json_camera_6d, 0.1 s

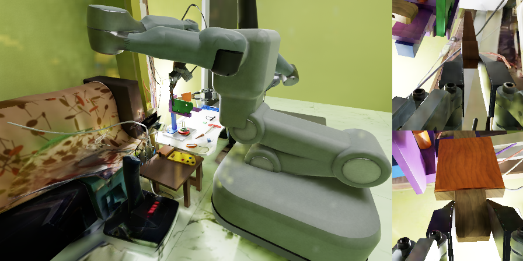R -23 -218 1184, -93 14 -35, -1 -94 -35, 26. L -129 -214 978, -33 64 70, -43 55 -71, 13. Camera 567, -1 -89 -46
{"right": {"position": [-0.023, -0.218, 1.184], "rotation": [0.378, 0.325, -0.867, -0.009, -0.935, -0.354], "gripper": 0.026}, "left": {"position": [-0.129, -0.214, 0.978], "rotation": [0.839, 0.535, -0.097, -0.435, 0.553, -0.710], "gripper": 0.013}}

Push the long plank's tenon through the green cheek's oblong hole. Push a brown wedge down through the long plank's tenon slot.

{"right": {"position": [-0.032, -0.215, 1.180], "rotation": [0.419, 0.361, -0.833, -0.013, -0.915, -0.403], "gripper": 0.000}, "left": {"position": [-0.130, -0.219, 0.988], "rotation": [0.808, 0.578, -0.116, -0.472, 0.516, -0.715], "gripper": 0.000}}
